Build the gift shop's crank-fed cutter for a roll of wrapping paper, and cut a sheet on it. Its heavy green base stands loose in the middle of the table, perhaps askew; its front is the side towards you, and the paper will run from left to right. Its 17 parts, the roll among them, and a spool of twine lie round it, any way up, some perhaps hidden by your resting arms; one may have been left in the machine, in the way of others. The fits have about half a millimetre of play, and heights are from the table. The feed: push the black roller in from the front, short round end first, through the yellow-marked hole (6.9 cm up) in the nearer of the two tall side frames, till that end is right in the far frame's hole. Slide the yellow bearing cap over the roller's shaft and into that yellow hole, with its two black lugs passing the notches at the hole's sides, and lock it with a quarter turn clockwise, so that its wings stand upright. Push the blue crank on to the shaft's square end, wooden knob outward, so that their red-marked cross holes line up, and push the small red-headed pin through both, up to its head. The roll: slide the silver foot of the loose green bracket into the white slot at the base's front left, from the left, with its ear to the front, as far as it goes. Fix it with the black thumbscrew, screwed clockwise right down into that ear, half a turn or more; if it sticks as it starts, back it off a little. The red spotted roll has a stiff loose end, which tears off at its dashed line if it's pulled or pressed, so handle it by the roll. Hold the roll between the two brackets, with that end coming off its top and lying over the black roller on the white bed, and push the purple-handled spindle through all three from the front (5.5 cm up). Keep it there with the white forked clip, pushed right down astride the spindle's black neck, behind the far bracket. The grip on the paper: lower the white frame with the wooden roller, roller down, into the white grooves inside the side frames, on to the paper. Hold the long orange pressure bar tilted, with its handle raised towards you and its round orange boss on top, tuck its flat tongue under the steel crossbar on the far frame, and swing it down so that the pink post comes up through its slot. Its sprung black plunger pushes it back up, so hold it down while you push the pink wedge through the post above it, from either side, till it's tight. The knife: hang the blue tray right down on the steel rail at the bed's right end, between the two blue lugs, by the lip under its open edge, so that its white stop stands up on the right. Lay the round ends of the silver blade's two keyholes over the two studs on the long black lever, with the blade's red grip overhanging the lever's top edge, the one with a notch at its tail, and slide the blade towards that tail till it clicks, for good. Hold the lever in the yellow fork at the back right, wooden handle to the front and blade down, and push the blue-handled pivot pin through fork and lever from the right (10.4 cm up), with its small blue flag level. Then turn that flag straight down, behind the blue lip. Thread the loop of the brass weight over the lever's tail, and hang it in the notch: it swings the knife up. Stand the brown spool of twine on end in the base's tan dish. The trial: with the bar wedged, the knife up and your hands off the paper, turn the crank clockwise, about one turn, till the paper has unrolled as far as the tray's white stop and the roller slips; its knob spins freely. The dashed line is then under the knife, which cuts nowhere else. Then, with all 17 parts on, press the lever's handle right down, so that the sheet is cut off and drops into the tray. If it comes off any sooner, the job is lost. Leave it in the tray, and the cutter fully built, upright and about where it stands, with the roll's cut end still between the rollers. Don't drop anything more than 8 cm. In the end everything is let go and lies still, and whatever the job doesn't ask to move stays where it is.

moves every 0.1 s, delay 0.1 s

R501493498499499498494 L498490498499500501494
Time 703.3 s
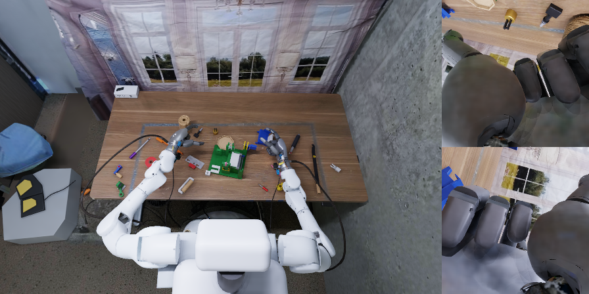C561 R562796432411492544463455418094e604774289 L477801433566573519465508593094e403758305

R502487497498498495494 L496481496498500501494
R507481490496494487485 L486472485495500504482
R511481483493490480488 L478471475491500506485
R516484476492488475483 L468475464489500508479
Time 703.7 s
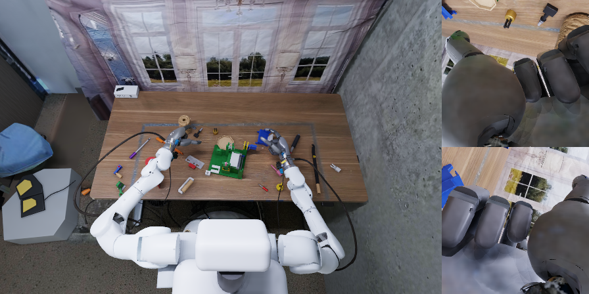C561 R564791428408510537463455419076e614766287 L471793427562577512464515592072e397750302

R516488473492487473489 L463480457488500509486
R516494471491487472485 L456490451486500511478
R516496471491487473490 L455494449486500511486
R515498470491487473486 L458499453487500511484e491471468
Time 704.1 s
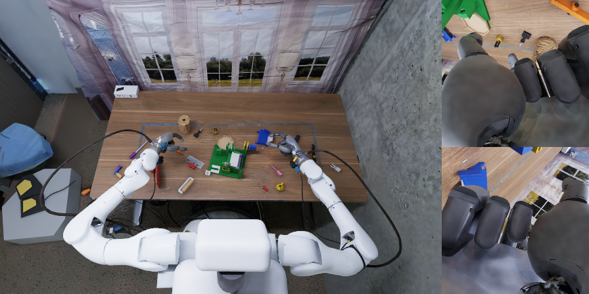C561 R569788419412543520461458418055e629748285 L456789412553585499461526588044e388734294

R516500470490487473491 L462501456487500510491e498502467
R515501471490487473485e510460503 L468501465489498506500
R515502472491487473489e505471504 L475499475492499505500
R513501475492489476495 L488500486496500503500
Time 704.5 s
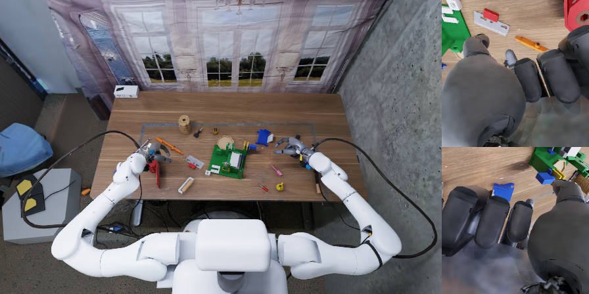C561 R576790405436577494461461417031e636726287 L441790395541590483457536583030e386728284

R511500479493489477500 L496500495e502511495
R508501484494492482500 Le502514498
R505500489496494487500 L502500500
R502499495498497494500
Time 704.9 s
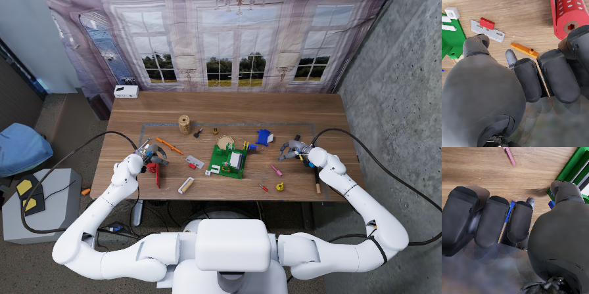C561 R580790398459589480461463416031e637718289 L440790394540590482456536582030e386730282

R499498499e500504501
hold
hold
hold
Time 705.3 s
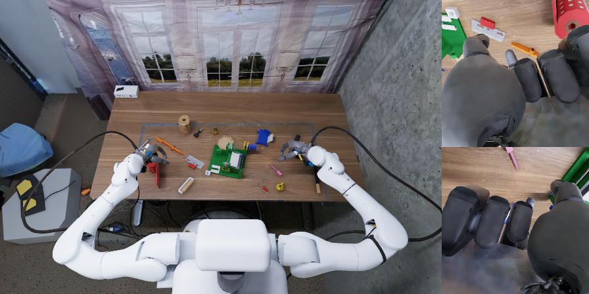C561 R580790398461590479461464415031e637719290 L440790394540590482456536582030e386730283

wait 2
L502500505501503502507
L504499510502506505507
L509498527505514512516
L514498540507520516514e500480549
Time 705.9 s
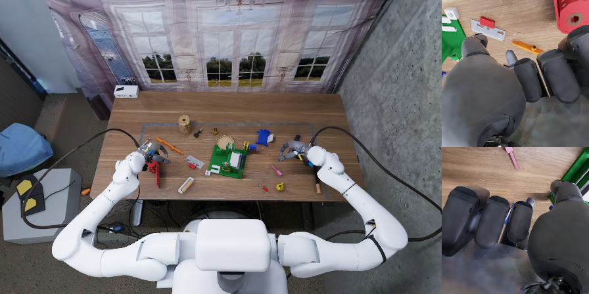C561 R580790398461590479461464415031e637719290 L442790397534592481461532586037e386729286

L513499550508523519518e509522552
L521503556507526520513e518549558
L531501569509531522517e527548571
L534501575509532524512e534535577
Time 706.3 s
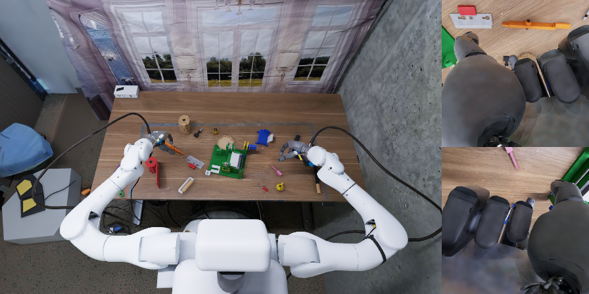C561 R580790398461590479461464415031e637719290 L445789413509599486479516597060e389730303

L530504573509531524516e538519575
L522505566508526520512
L510511561507523519515
L509513561507523519510
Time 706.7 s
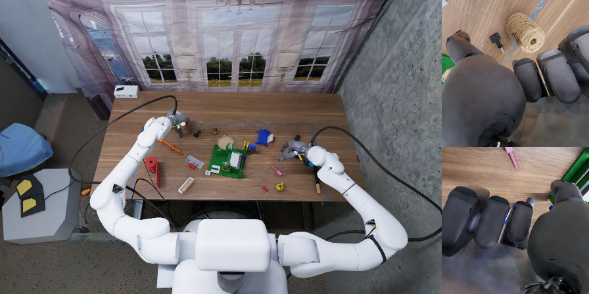C561 R580790398461590479461464415031e637719290 L457790440475597503518501598080e404738329

L503521555506521517506
L498526550505519516500
L489528532502511510500
L487526517500504505500
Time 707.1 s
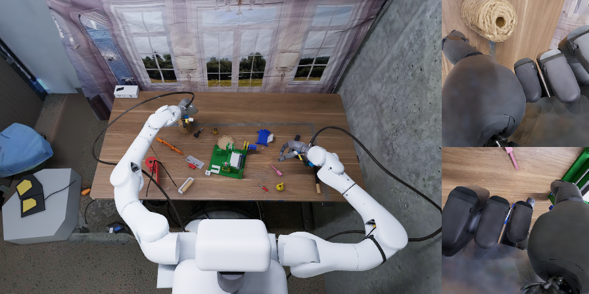C561 R580790398461590479461464415031e637719290 L461799463458587524548499588087e419733347

L486516507
L495508501
hold
hold
